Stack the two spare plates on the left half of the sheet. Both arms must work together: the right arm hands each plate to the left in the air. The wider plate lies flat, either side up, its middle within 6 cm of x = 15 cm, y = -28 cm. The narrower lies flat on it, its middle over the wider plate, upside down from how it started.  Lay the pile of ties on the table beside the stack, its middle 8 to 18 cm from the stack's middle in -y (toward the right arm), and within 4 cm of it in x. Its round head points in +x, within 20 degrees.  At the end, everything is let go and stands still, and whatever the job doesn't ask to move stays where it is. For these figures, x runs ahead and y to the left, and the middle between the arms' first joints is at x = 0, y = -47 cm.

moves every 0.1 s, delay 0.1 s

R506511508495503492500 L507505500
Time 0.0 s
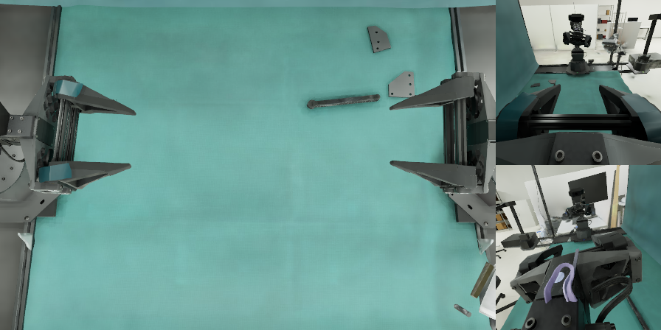C577 R548626287400499501502486599065 L465629287600503495495501400066

R511521516491507485500 L514512501
R518534526485513477500 L523518501500499500500
R522539532481517473500 L528521502
R524540534478521472500 L531524503500498499500
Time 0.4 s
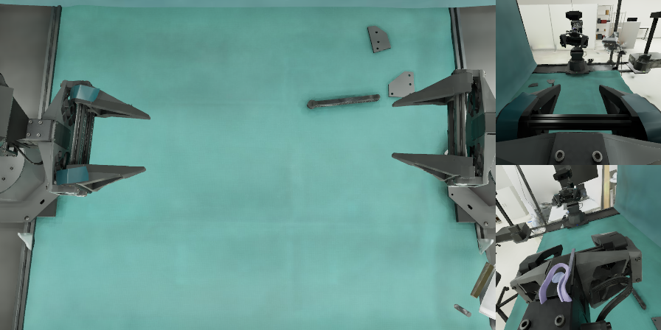C577 R553636293403520510509497600065 L470633287600504495495500400066

R524538534478524473500 L531523503
R523537534478525475500 L532520503
R523538534479526475500 L533516503500499497500
R522537534478529476500 L533515504499498496500
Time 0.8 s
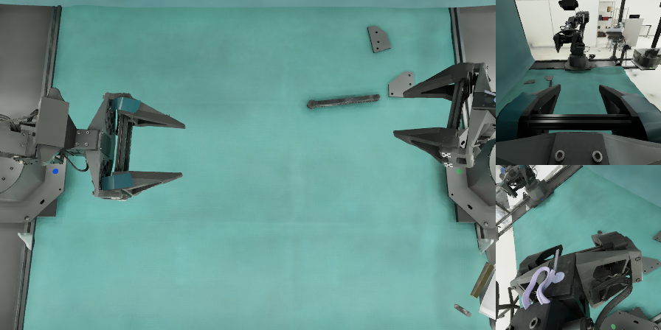C577 R562653304421556525539516591065 L480643287600505495495500400066

R522537532477530477500 L533516505499498497500
R522536532477531478500 L533516505499498497500
R522536533478533479500 L533516505499498497500
R521536532478534480500 L527511505500498497500
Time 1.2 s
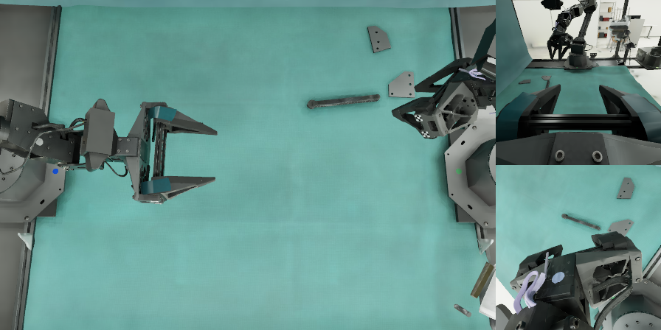C577 R571668316452583528574522563065 L492652287600504496496500400066

R521536531478534480500 L520506506499498497500
R521536532478534481500 L511499505500499497500
R521536533478535481500 L506495505500499497500
R516528527482529485500 L503493504
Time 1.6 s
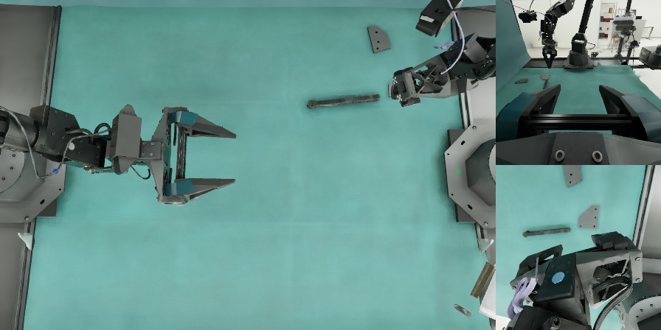C577 R580683326486598515597511521065 L498656287600503497497499400066

R511520521487522489500 L502492504
R504508512494511495500 L501492504
R500501507498505499500 L501493504
R498496505 L501493504
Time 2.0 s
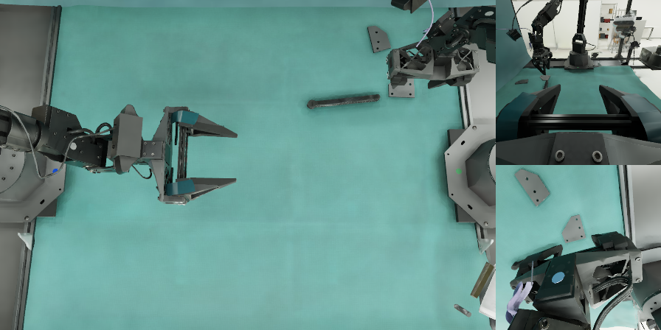C577 R584691331501600501600499497065 L498656287600503497497499400066

R497495504 L500494502
R497495504 L500496501
R497495503 L500496500
R498496503 L500497500
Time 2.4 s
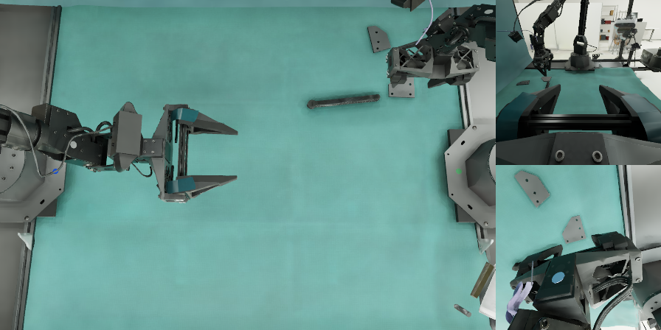C577 R584691332501600501600499496065 L498655288600502498498499400066

R499497502 L500498500
R499497502
R499498501
hold
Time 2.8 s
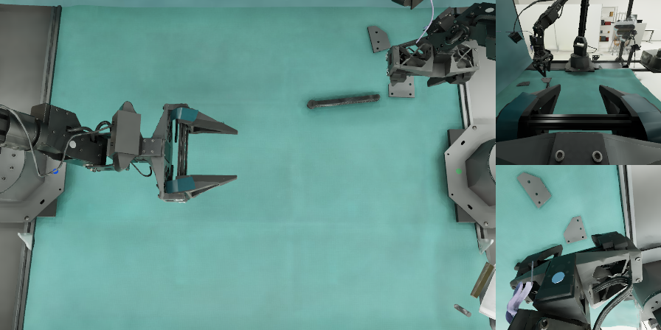C577 R584690332500600501600500495065 L498654288600501498498499400066

hold
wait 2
R499507498
R498514496500502500500
R499520495
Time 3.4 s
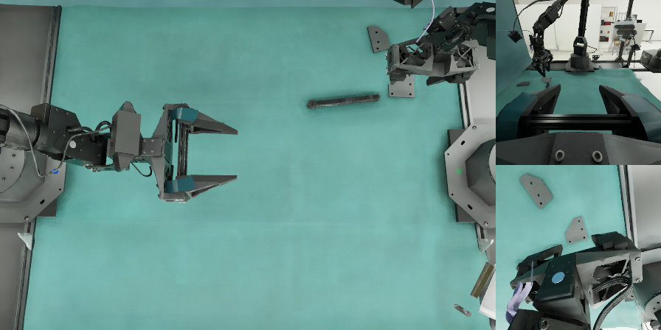C577 R583691334498600503600502493065 L498654288600501497497499400066

R501524493
R502518493
R503512493
R503507493
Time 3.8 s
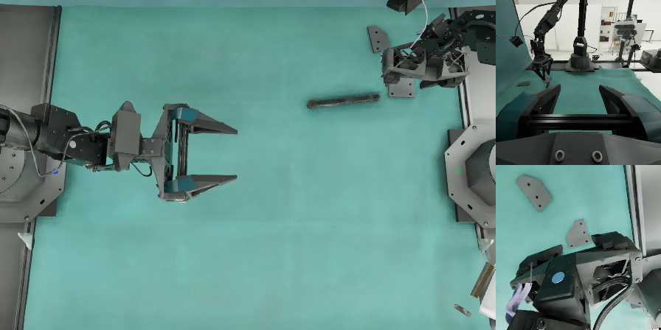C577 R582695334498600503600502492065 L498654288600501498498499400066

R504506493498499498500
R504506493498499498500
R504506493498499498500
R502504494
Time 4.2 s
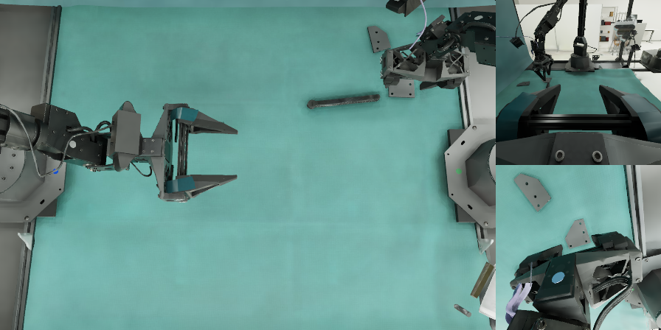C577 R583696333499600503600502493065 L498654288600501498498499400066

R502503497
R501502498
hold
hold
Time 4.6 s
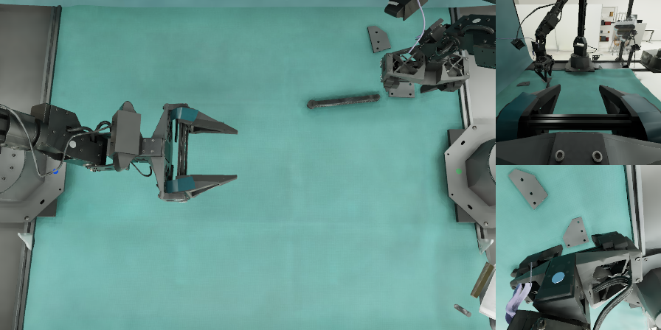C577 R583697332500600502600501493065 L498654288600501498498499400066

hold
R501504500
R501507500
R501508501
R501506502
R501503502
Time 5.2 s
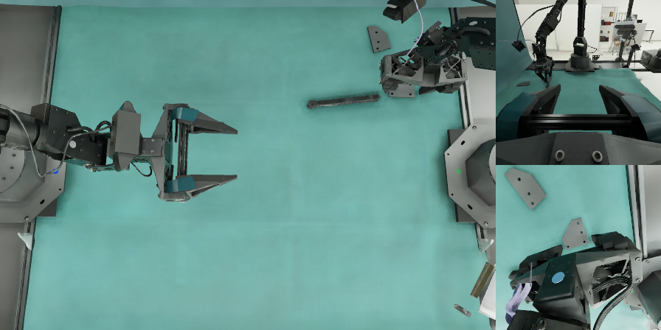C577 R583699332500600502600500493065 L498654288600501498498499400066

R501501502
R501501501
hold
R501500502
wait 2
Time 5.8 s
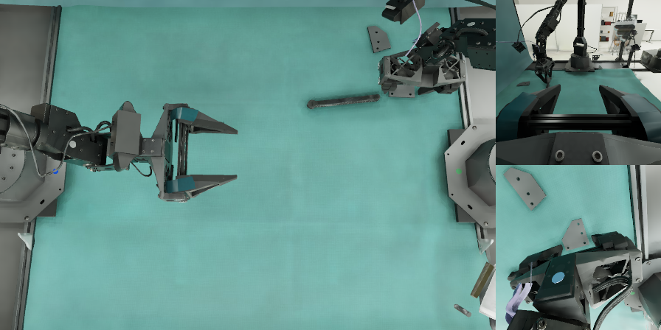C577 R583700332500600502600500494065 L498654288600501498498499400066

R500499501500500500460
R501500500500500500460
R500500501500500500460
R500499501500500500460
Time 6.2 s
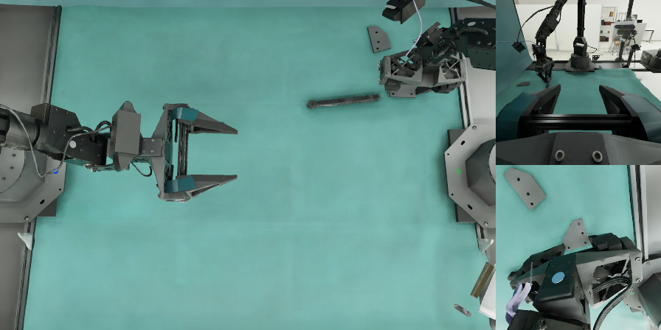C577 R583700332500600502600500494054 L498654288600501498498499400066

R500499501500500500460
R500490500
R500480500
R486461495506497506490
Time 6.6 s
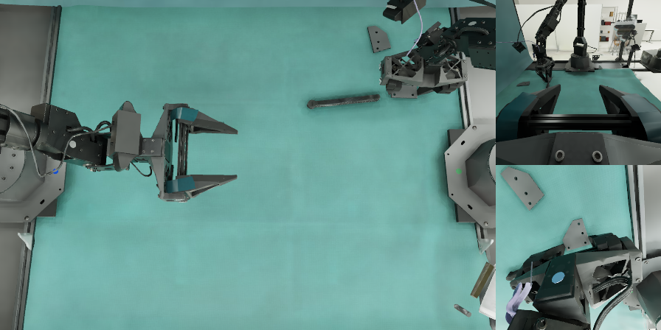C577 R584699331501600500600499494054 L498654288600501498498499400066

R471446490511494512490
R450449478516490522490
R438458468518487529490
R433466461516488534490
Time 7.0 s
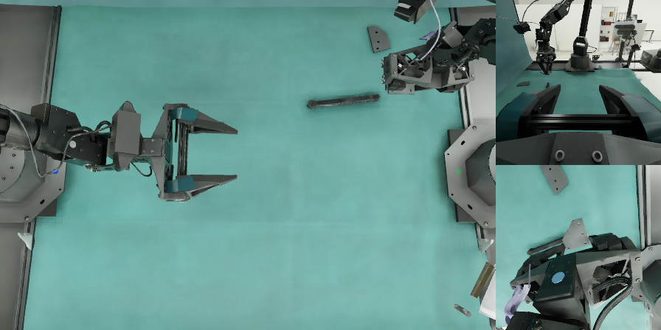C577 R574683327484598513599516501054 L498654288600501498498499400066

R432469458512489536490
R433469458507491538490
R433469459504492539490
R434467459499494539490
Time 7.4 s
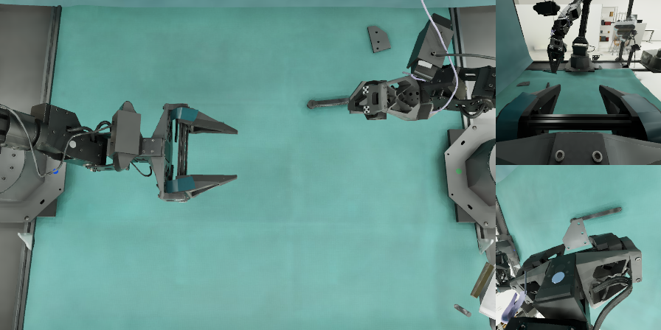C577 R550673313443579521582555517054 L498654288600501498498499400066

R434468458496494539490
R435469457493494539490
R436470457490495539490
R437469456488494538490
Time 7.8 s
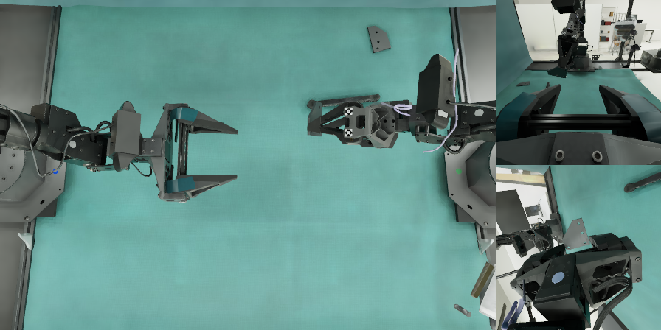C577 R528662299412546514547587516054 L498654288600501498498499400066

R435464457486494539490
R446467464488494533490
R459473471490495526490
R477482483494497515490
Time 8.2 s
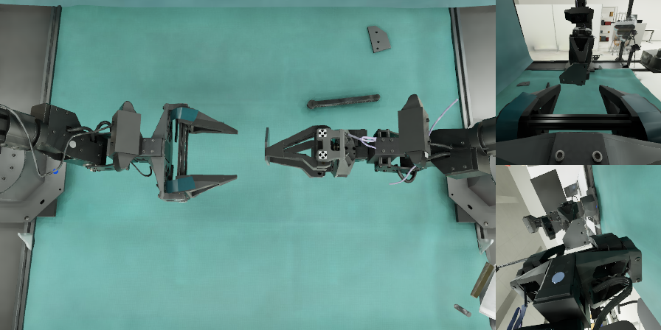C577 R509654287400509504509600503054 L498654288600501498498499400066

R489488490498498508490
R495490494499499504490
R496491495499499503490
R497492494500499503490
